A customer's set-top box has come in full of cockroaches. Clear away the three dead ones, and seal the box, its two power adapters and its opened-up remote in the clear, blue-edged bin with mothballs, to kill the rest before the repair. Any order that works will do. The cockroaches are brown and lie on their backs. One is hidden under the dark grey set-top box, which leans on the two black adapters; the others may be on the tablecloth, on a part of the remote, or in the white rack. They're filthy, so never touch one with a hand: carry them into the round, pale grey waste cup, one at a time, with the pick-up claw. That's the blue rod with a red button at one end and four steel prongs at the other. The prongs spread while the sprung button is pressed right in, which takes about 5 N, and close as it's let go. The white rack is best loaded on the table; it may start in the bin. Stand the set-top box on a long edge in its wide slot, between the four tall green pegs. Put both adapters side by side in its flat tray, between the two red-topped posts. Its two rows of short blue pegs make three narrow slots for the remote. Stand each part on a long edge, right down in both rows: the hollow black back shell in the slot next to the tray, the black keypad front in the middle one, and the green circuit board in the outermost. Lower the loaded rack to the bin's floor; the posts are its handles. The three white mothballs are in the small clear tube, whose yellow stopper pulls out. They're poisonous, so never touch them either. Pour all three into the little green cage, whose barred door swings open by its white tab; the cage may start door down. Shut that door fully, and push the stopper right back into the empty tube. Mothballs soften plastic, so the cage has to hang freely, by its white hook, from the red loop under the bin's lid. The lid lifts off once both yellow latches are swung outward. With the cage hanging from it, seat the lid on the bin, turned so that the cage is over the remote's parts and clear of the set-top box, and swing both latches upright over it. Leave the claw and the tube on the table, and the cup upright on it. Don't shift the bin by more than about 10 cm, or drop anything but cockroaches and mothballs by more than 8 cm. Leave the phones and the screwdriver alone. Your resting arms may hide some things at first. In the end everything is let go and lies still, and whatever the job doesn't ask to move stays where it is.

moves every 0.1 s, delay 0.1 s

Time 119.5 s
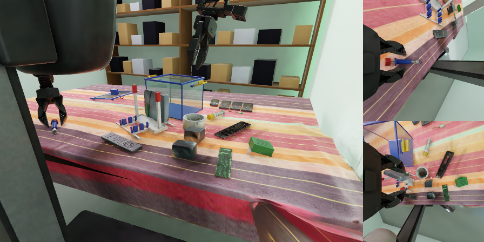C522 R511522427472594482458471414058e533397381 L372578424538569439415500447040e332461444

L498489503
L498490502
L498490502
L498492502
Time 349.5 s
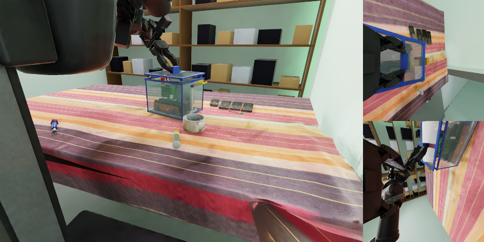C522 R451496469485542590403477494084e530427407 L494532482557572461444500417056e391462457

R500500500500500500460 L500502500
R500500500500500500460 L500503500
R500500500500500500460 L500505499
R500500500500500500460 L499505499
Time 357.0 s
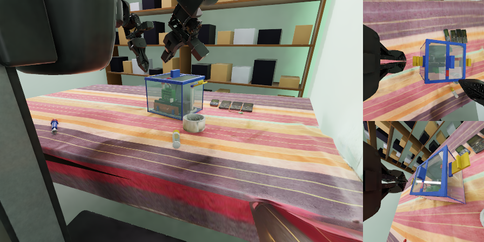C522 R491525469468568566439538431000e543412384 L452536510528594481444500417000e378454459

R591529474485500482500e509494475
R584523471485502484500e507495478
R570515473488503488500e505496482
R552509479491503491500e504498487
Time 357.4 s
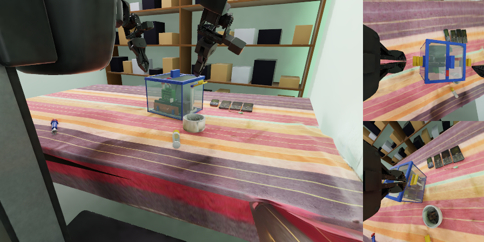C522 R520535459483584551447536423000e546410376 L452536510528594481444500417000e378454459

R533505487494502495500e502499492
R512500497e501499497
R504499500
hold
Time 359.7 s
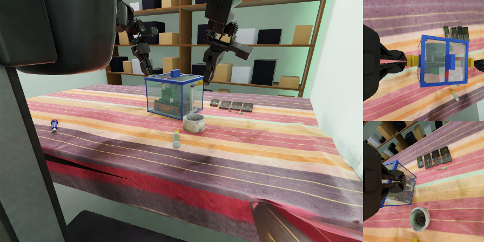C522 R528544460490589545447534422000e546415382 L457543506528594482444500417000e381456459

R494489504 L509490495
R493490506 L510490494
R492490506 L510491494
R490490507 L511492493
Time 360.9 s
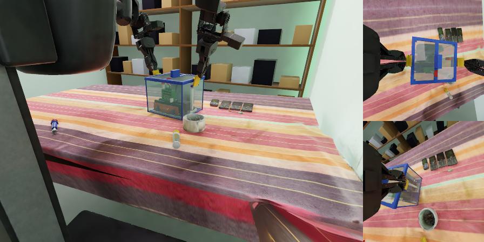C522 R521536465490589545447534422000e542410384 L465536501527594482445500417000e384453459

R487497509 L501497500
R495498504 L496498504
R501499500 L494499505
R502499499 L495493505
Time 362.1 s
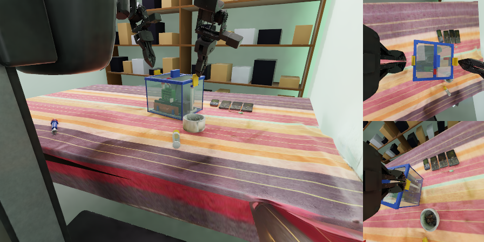C522 R520535465490588545448534422000e541409384 L463529502528594482444500417000e381449459

R501493500 L502498500
R502494499 L502498500
R502495499 L502499500
R502495499 L502499500
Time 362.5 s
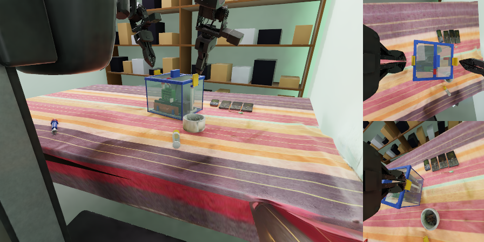C522 R520533465489588546448534422000e541408382 L463528503528594482444500417000e381449459

R501495499
R501496499
R501496499
R502496499
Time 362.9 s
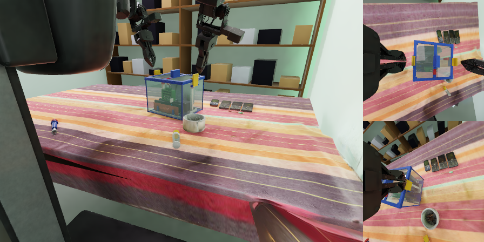C522 R521531465489588546448534422000e541407381 L463528503528594482444500417000e381449459

R502495499
R501495499
R501495499
R501496499
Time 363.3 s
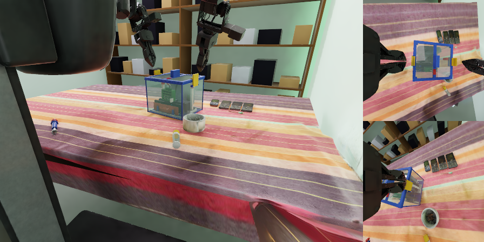C522 R521529465489588546448534422000e541406380 L463528503528594482444500417000e381449459

R502496499
R501498499
hold
hold
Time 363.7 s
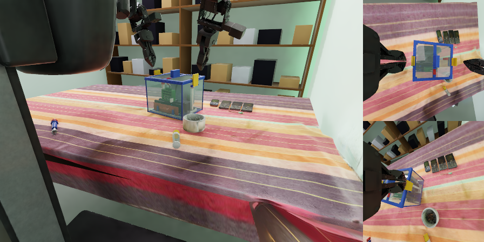C522 R522528464489588546448534422000e541405379 L463528503528594481444500417000e381449459

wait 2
R502494499500501500540 L498494501500500500540
R503488498500501500540 L497488502500500500540
R504485498501500500540 L496484504500500499540
R504485498501500500540 L495484504500500500540
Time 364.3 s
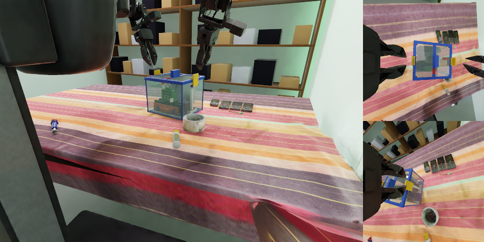C522 R522525464490588546447534422032e541404377 L463526503528594481444500417031e381448460

R504485498500500500540 L494485504500500500540
R504485498500500500532 L495484504500500500532
R503490499500500500517 L496489503500500500519
R501496499500500500506 L498494502501500500507
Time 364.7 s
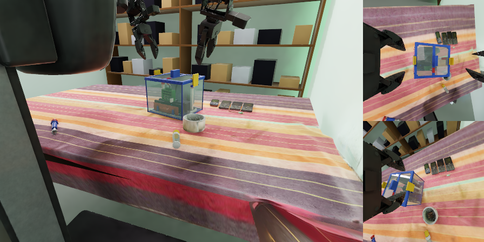C522 R524520463490588546447534422076e541401373 L461520504528594481444500417076e379445460

L498498502
L498499502
L498500501
L498500501
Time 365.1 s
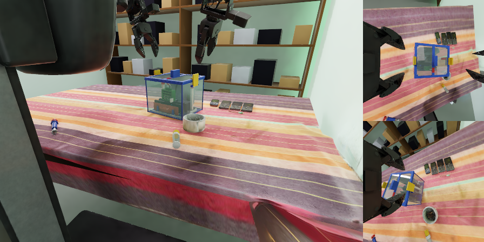C522 R524519462490588546447534422079e541401372 L461519504528594481443500418080e379445460

L498499502
L498499502
L498500502
L498500501
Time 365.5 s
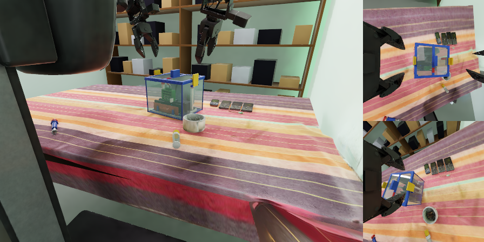C522 R524519462490588546447534422079e541401372 L461519504529594481443500417080e379445460

L498500501
L498500501
L498499502
L498499502
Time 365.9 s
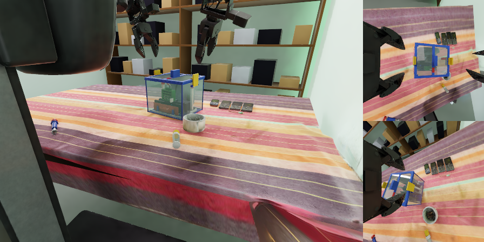C522 R524519462490588546447534422079e541401372 L461519504529594481443500418080e379445460

hold
hold
hold
hold
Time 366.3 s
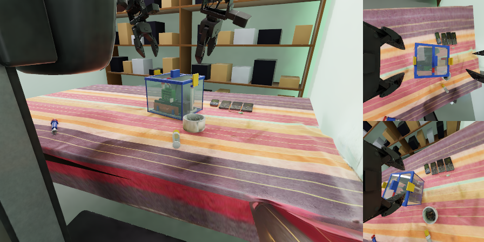C522 R524519462490588546447534422079e541401372 L461519504529594481443501417080e379444460

hold
hold
hold
hold
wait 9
done
